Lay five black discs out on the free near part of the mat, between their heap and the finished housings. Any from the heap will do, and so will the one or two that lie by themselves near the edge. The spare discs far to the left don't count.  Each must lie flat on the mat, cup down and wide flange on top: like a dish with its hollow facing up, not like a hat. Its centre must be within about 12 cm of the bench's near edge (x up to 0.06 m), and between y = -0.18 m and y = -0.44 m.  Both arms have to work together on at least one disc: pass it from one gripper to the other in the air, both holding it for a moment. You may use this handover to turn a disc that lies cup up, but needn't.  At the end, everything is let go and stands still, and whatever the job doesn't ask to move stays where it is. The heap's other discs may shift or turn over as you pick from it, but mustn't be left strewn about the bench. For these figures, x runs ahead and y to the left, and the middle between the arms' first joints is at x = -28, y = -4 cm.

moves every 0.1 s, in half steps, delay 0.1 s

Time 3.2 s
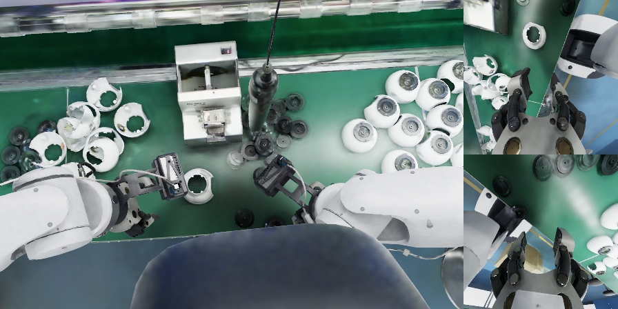C578 R533708267488599511566500575057e613614258 L463694267531594513531503405038e381602223

R470520476 L531516492496508504500
R469520482 L530516494
R471520480 L529514492498504502500
R477516484 L523512492
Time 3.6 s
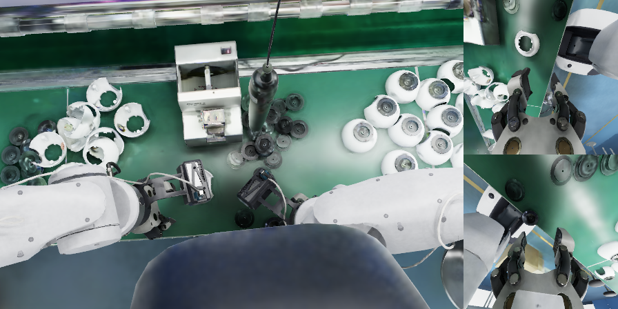C578 R526713262488599511565500576057e605617266 L470697265528596508526501403038e388599235

R481512489e467494520 L518510495
R485508491e469486516 L516508495500502500500
R492506497 L514506497500504500500
R492506497 L510506497
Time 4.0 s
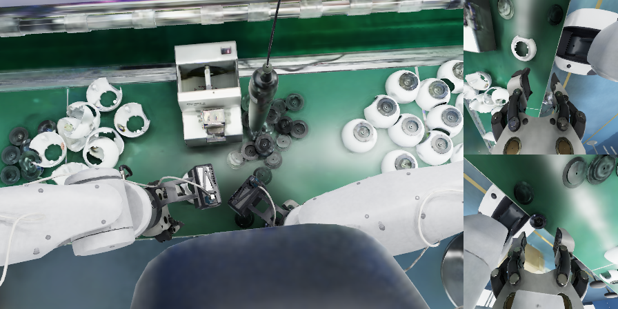C578 R523714260487599510565500576057e600617269 L473699265528596508524501403038e391598239

R492506495 L510504499
R490506495e477488508 L510504499498502502500
R490506497e475484510 L510504499
R496504500 L508504499
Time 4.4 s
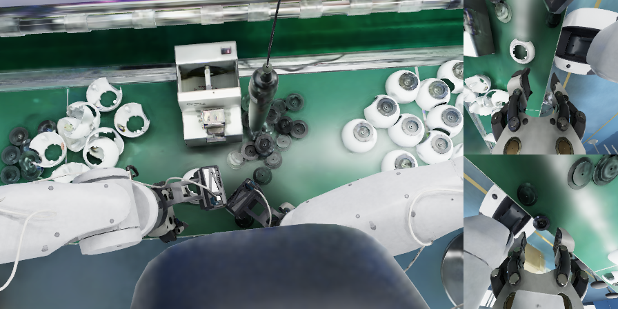C578 R522715259487599510565501576057e597617270 L475700264528596507523500403038e393598241

L504502498
hold
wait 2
R500508502
R500516504
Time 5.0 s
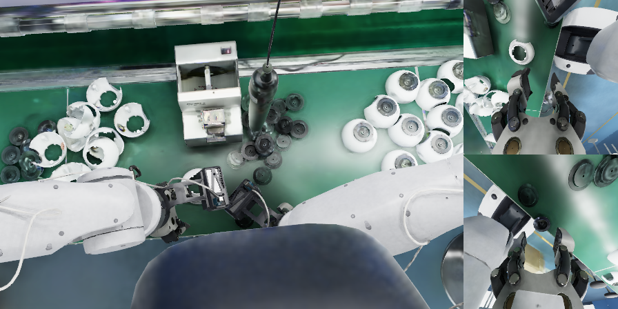C578 R521716259487599510565500576057e595616271 L475700264527596507523500403038e393598242

R500530504
R498540504e473504512
R498536500e469496512
R502526504
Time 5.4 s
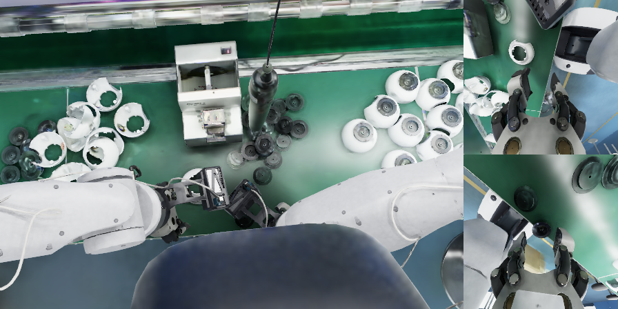C578 R521722259487599510565501576057e593618272 L475700264527596507523500403038e393598242

R500514504
R500508500
R498504500500500500491e480480505
R498502500500500500491e476474504
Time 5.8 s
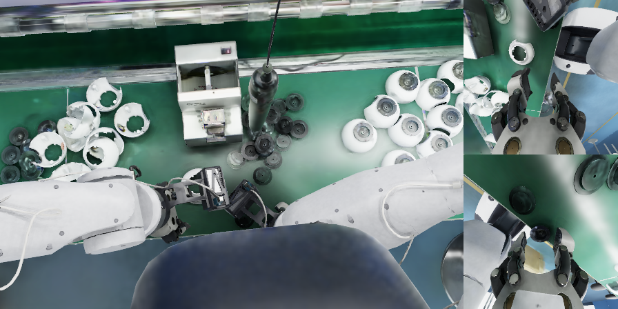C578 R521725259488599510565501576055e590618273 L475700264527596507523500403038e393598242

R500500506502498498486
R500500504500500500491
R500500502500500500486
R500500500500500500490e482478501
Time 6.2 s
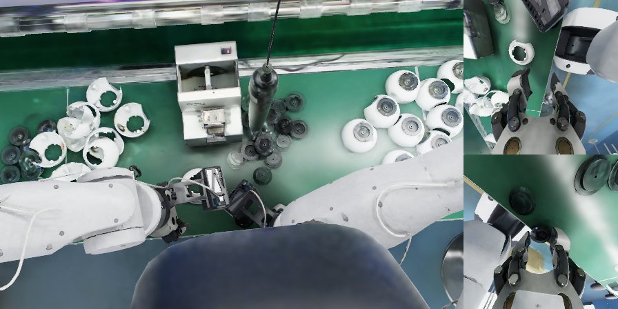C578 R521725260488599510565500576040e587614274 L475700264527596507523500403038e393598242

R502482498500500500492e484460495
R504462498502498500492
R504452498502500500492
R502450498
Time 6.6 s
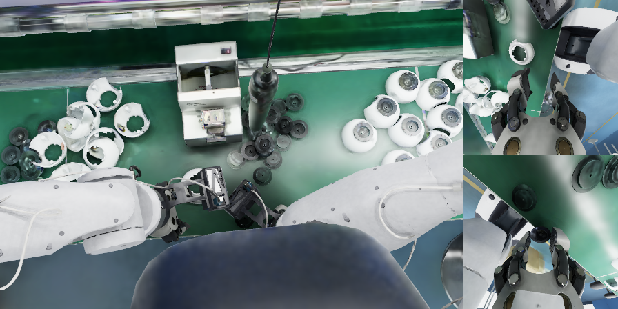C578 R521720259488599510565500576040e586609273 L475700264527596507523500403038e393598242

R500470500e501462486
R500488502e494476494
hold
hold
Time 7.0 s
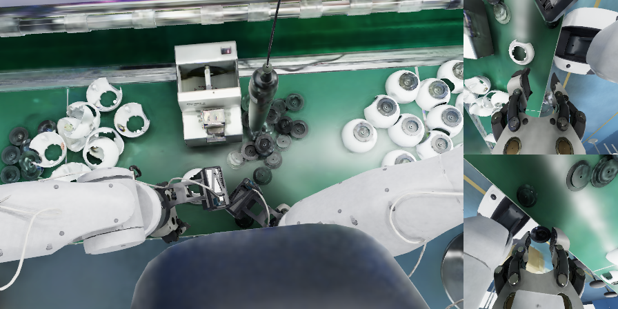C578 R521715259488599511565500576040e587604270 L475700264527596507523500403038e393598242

hold
hold
hold
hold
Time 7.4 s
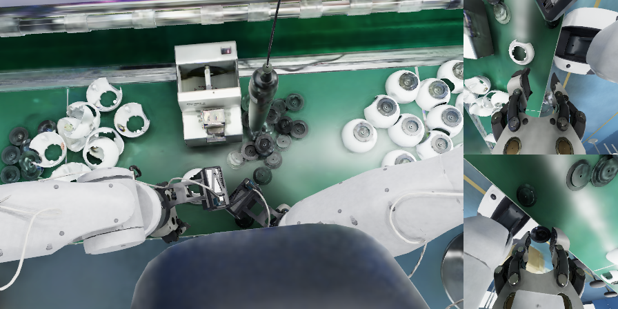C578 R522715259488599511565500576040e587603270 L475700264527596507523500403038e394598242

hold
hold
R516498507 L508502499
R529496512 L516506499
R551494521 L524510498
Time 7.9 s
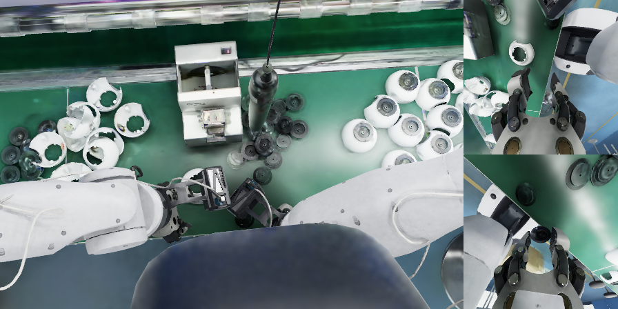C578 R523715260488599511565500576040e589602269 L476700264527596507523500403038e395598243

R564494526 L530512498
R572492531 L534512498
R572494531 L534512498
R572496531 L534512496
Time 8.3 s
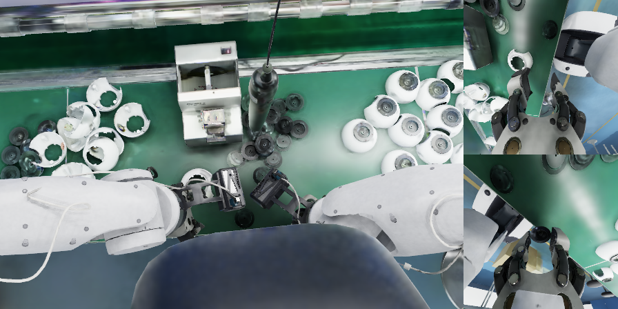C578 R537714265488599510564500577040e600596260 L483703264527596507524500403038e401599250

R572498531 L532514496
R551498523 L522510498
R550502525 L526512498
R560506526 L536516498
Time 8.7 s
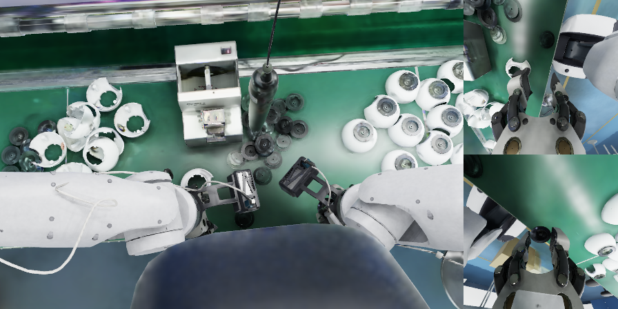C578 R548714269487599510564500577040e607593252 L489705264527596507524501403038e407601255

R558508526 L534516496
R537518519 L536522496
R523528512 L544528499
R512538505 L546534495
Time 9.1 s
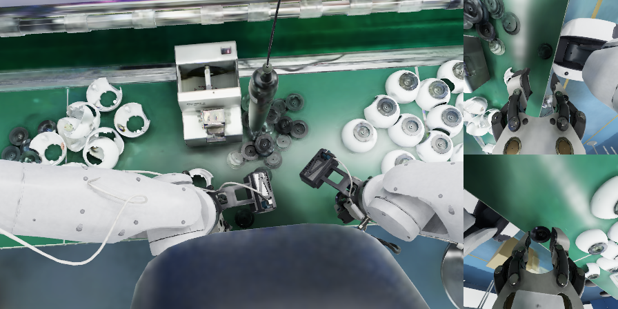C578 R556717273488599511565499576040e611594249 L496709264527596507524501403038e413604260

R506540500e504534522 L544534495
R502532498e505530516 L530526496
R500520498 L520516497
R500512500 L508508499
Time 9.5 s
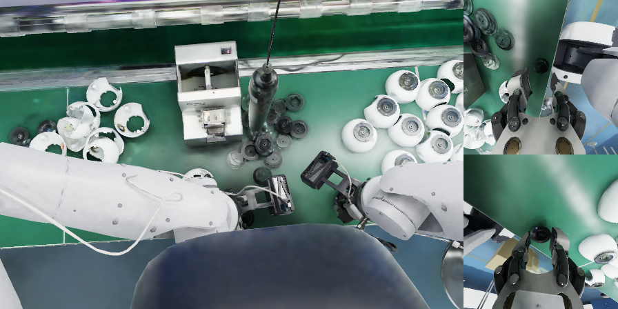C578 R557723273488599511565500576040e611598253 L503715264527596507523500403038e421609265

R500510502 L502502498e512488501
R500506502500500500514 L500500500e512484501
R500504504500500500511 L496500502
R502488502500500500507 L498502502
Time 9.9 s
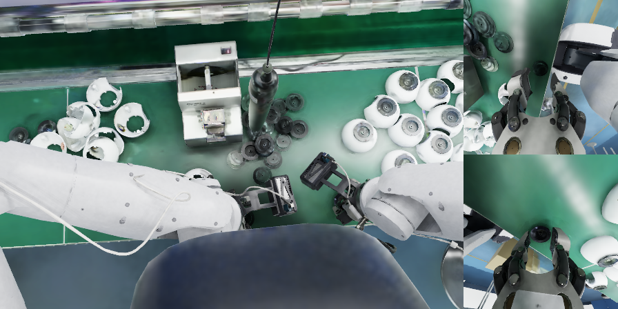C578 R557725273488599510565500576046e611599253 L505715263528596507523500403038e424608265

R502474500
R502470500
R502482500
R502486500
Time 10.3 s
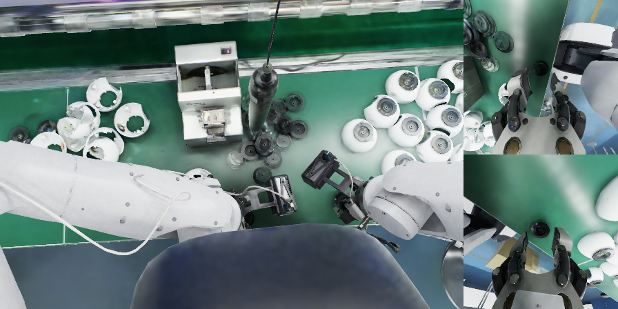C578 R558721273488599511565500576050e612597251 L504715263527596507523500403038e424608265

R502486498
R502486500 Le508488499
R502488498 Le508486499
R502490498
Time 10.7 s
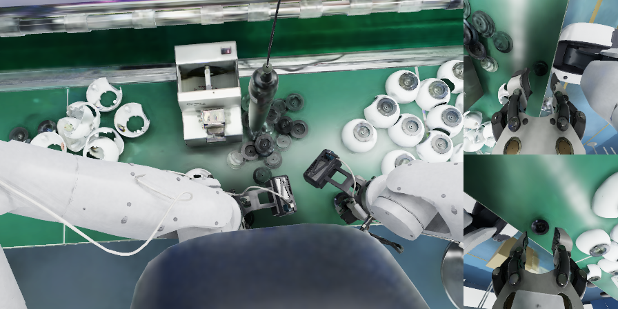C578 R558718273488599511565500576050e613595248 L504715263527596507523500403038e424607265

R502490498
R502490500
R502490500
R500494500
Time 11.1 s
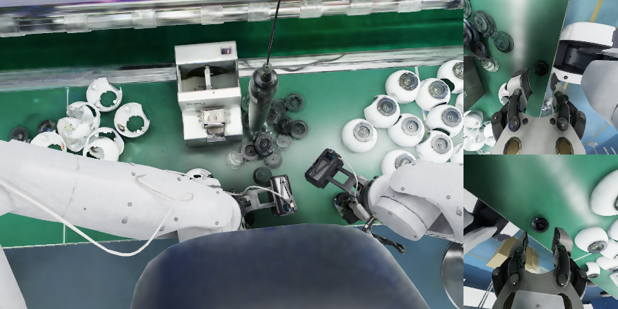C578 R558716273488599511565500576050e613594247 L504716263527596507523500403038e425607265

hold
hold
hold
L500506500
L500514500
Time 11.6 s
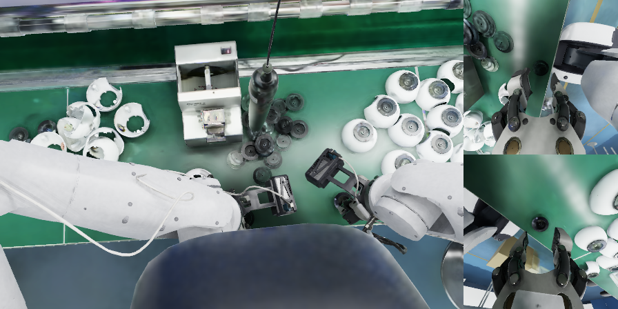C578 R558715273488599510565500576050e613593246 L504716264527596507523500403038e425607265

L504532500
L506544500
L504538498
L504528498
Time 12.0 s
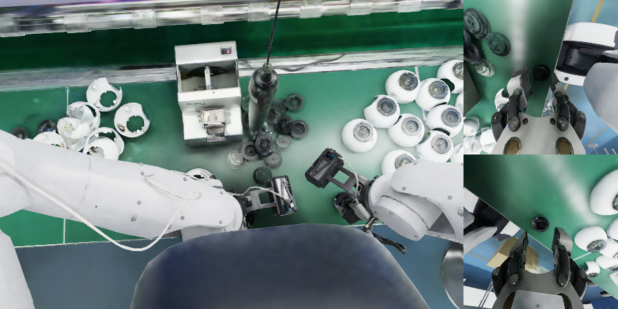C578 R558715273488599510565500576050e613594246 L505721264527596507523500403038e428610267

L504516500e520498503
L502510500e520490501
L498504502502500500493
L498502500500500500493
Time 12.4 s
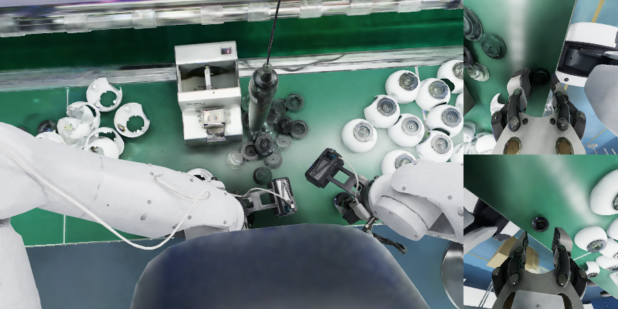C578 R558715273488599510565500576050e613594246 L506725264528596507523500403037e431611268

L498500500500500500489
L500500500500500500492
L500500500500500500487e512488499
L500500500500500500490e514486499
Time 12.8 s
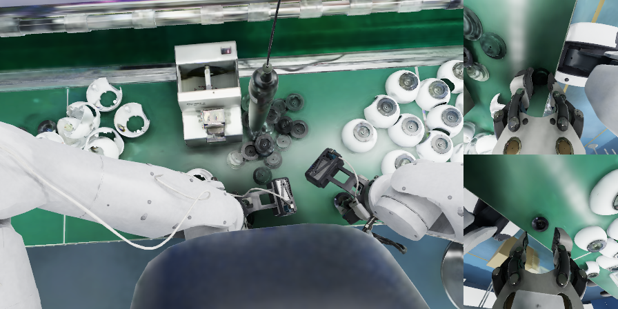C578 R558715273488599510565500576050e613594246 L506725264528596507523500403026e431610267

L494482500500500502491
L492462497500500500491
L494450500
L492450499
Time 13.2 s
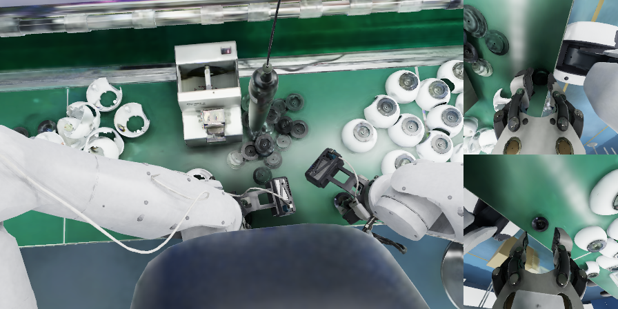C578 R558715273488599510565500576050e613594246 L504720264527596507523500403026e430606266

L496470500
L502490500
hold
hold
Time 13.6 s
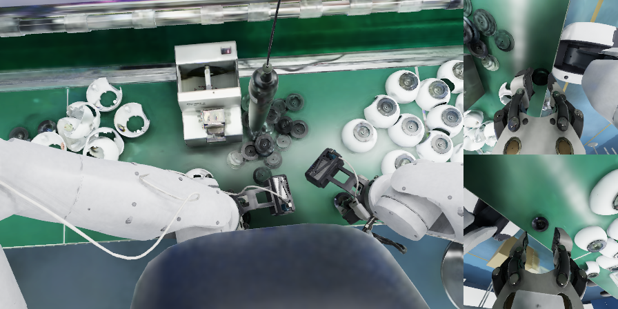C578 R558715273488599510565500576050e614594246 L504715264527596507523501403026e427602264

R500496500498504506500 L502494498
R500492500495506512500 L502490496
R498482506491512521500 L504480498501502488490
R495472510486516529500 L506474500501504478490
R495468516488518531500 L504470504504502474490
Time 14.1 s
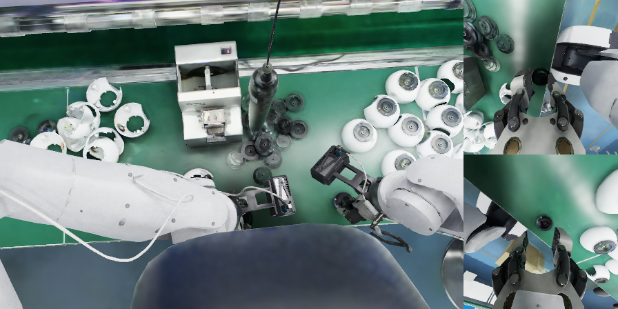C578 R557713271477597504568513572050e618595241 L505713263533594507522500402026e424601263

R493468516488520531500 L506470504504502472490
R489468513486520533505 L508472505502504472490
R489468515486518533505e535540458 L507472509502504472490
R489470513488518533500e533542462 L509472511502504472490
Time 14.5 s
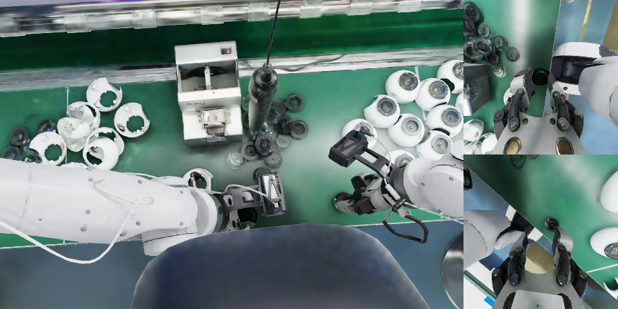C578 R555707273455589498571537560052e626600231 L507706265552585508518498402026e413602259

R485470513488518533500 L509474511502504472490
R485470511486518533500 L509476511502502470490
R485472513486518533500 L509478511500502470490
R485474511486518533500 L509478513500504472490
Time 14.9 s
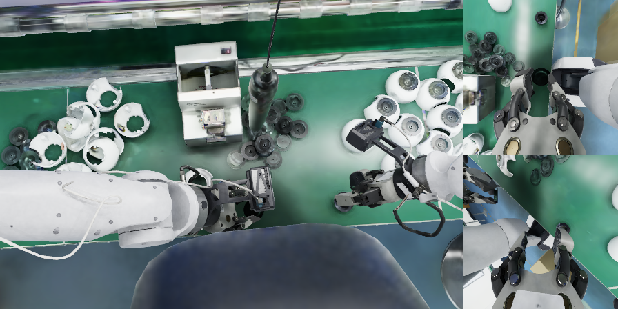C578 R551701274434575495565560546054e631607226 L510700267569572507514497401026e405605255

R485474509486518531500 L511478517502502472490
R483474509484518531500 L511478517502502470490e475532488
R483474509486516533500e513542485 L511478513502504470490
R481476509486516533500e513546485 L513478515502502472490
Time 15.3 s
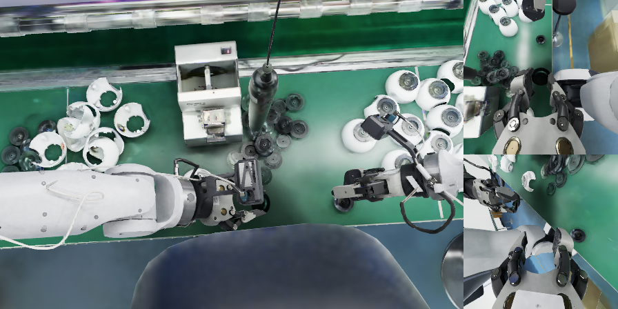C578 R547695275418557497554578531054e633614223 L512695269583555506509497400026e399610253

R479476509484518533500 L515476515502504472490
R480478507484518533500 L515476515502504470490
R480482505484516533500 L515478519502504470490
R478482504484516533500 L515478517500504470490e521512519
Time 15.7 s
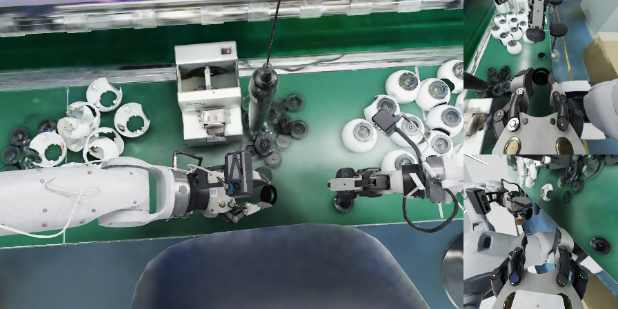C578 R542690277407536502536592515054e635622220 L515690272593536504505498400026e398616253

R476480506486518533500 L517478517500504472490e528506524
R476482504486518533500 L515484511502506474490
R476484504484516533500 L515482513502504472490
R476486502484514531500 L517482511502504474490e534514526
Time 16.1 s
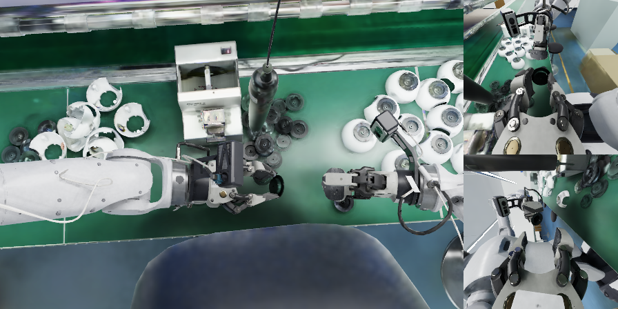C578 R537685278402514511514599502054e636633216 L519685276599516501501499400026e401619256

R478488504488514527500 L517484509501504478490e542502529
R482492503491512521500 L512492507501504484490
R490496501493506512500 L506496506501500490490
R492498499495506510500 L506496502501502492490e531492518
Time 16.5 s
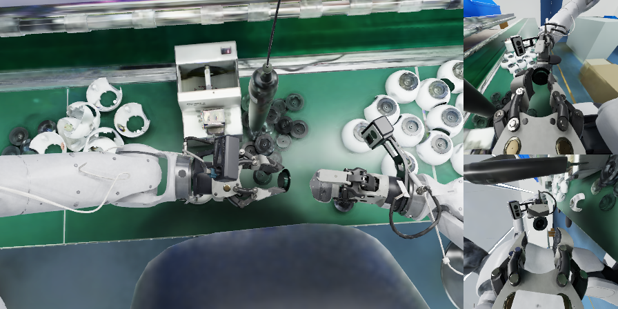C578 R533683278402499518497600493054e635644212 L521682277600502499499500400026e407622260

R490496501495506512500 L510490501501502488490e541486521
R488498501493506514500 L510496503501502490490
R490496501493506514500 L508496503501502490490
R494496502495506512500 L506496502501502492490
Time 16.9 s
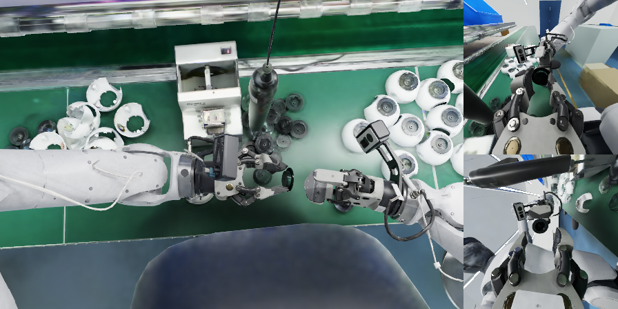C578 R531682278403491522489599489054e634649210 L523680278600494498498501400026e412622263

R494498502495506508500 L506494500501502492490e535488514
R496500502495504508500 L506494500501502492490e541484517
R496500500 L504502500
hold
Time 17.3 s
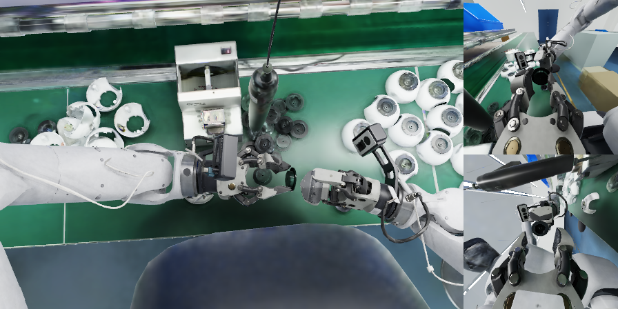C578 R530682278404486525482598487054e633652208 L524679278599489496496501400026e417622265

hold
hold
hold
hold
hold
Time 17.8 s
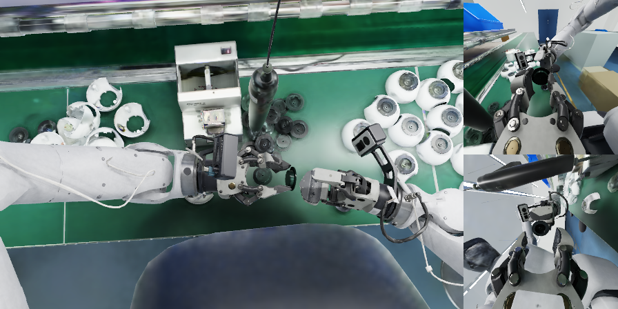C578 R530682278404486526482597487054e633653208 L524680278599489496496501400026e418622265

hold
R496500502
R490498501
R484494501
R480492499
R480492499
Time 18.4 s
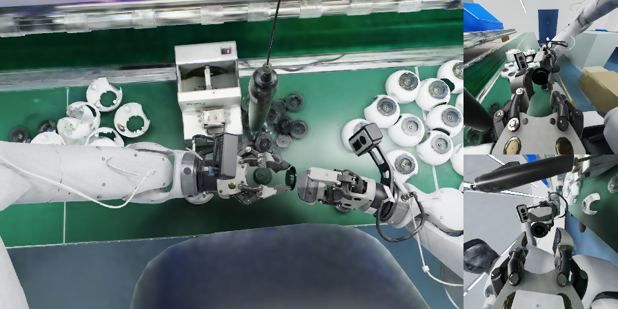C578 R528682279404486526483598486054e632654208 L524679278599489496496502400026e418621265

R484492499
R490494499
R492496499
R490496499
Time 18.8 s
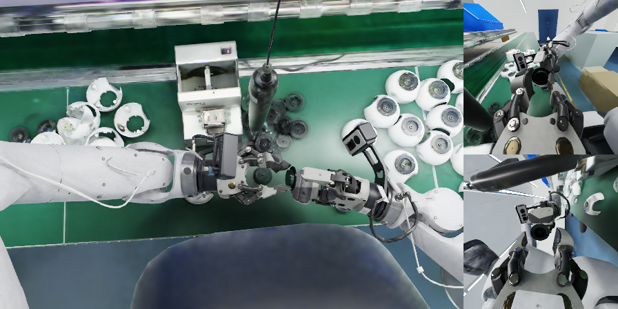C578 R525681279404486526482597486054e632656208 L524679278599489496497502400026e418621265

R488496499
R490496499
R494496500
R494496500
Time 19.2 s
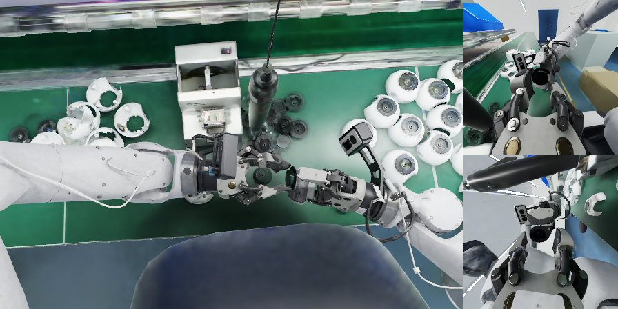C578 R524681279404486526482597486054e631658208 L524679278599489496497502400026e418621265

R496498500500500500493
R498498500500500500493
R498498500500500500488
R498498500500500500491
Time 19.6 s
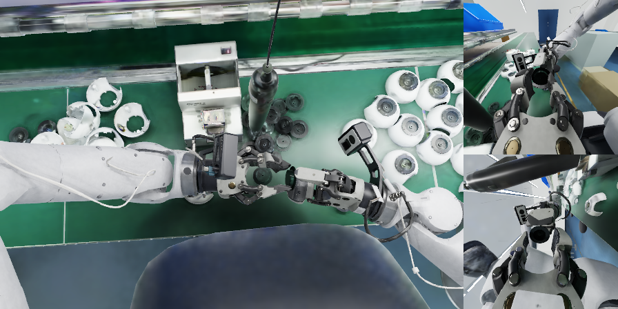C578 R523681279404486526482597486045e631658208 L524679278599489496497502400026e418621265

R498498500500500500486
R498500500500500500490
R498500500500500500491
R500500500500500500492
